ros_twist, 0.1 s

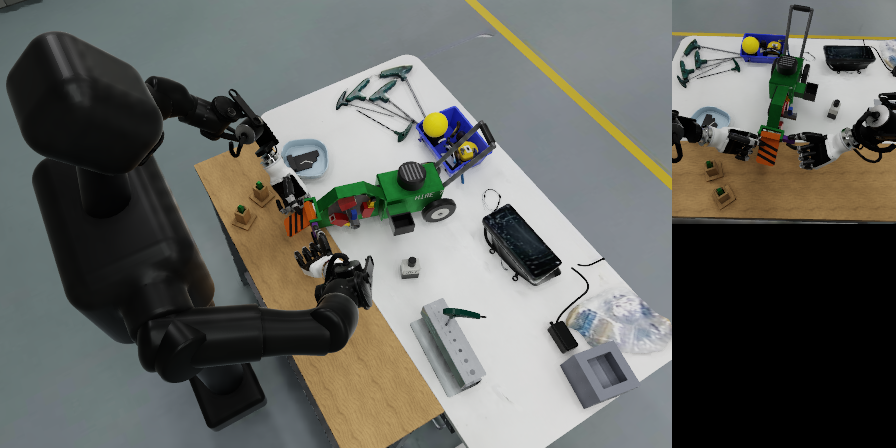R 361 24 123, 41 91 -2, -17 5 -98, 24, tips -40 129 184, -44 175 203, -47 126 145, -65 132 133, -87 137 128. L 360 92 101, -10 -99 9, 56 -13 -82, 4, tips 36 116 195, 39 157 206, 41 119 149, 61 124 139, 84 127 136. Camera 92 -569 1270, 24 44 -86, 87 -49 0

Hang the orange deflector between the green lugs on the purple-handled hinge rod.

right_twist: {linear: {x: -0.023, y: -0.046, z: 0.001}, angular: {x: 0.00, y: 0.00, z: 0.00}}
right_gripper: {position: 0.030}
right_thumb: {thumb_x: 0.000, thumb_y: 0.000, thumb_z: 0.000}
right_index: {index_x: 0.000, index_y: 0.000, index_z: 0.000}
right_middle: {middle_x: 0.000, middle_y: 0.000, middle_z: 0.000}
right_ring: {ring_x: 0.000, ring_y: 0.000, ring_z: 0.000}
right_little: {little_x: 0.000, little_y: 0.000, little_z: 0.000}
left_twist: {linear: {x: 0.000, y: 0.000, z: 0.000}, angular: {x: 0.00, y: 0.00, z: 0.00}}
left_gripper: {position: 0.000}
left_thumb: {thumb_x: 0.000, thumb_y: 0.000, thumb_z: 0.000}
left_index: {index_x: 0.000, index_y: 0.000, index_z: 0.000}
left_middle: {middle_x: 0.000, middle_y: 0.000, middle_z: 0.000}
left_ring: {ring_x: 0.000, ring_y: 0.000, ring_z: 0.000}
left_little: {little_x: 0.000, little_y: 0.000, little_z: 0.000}
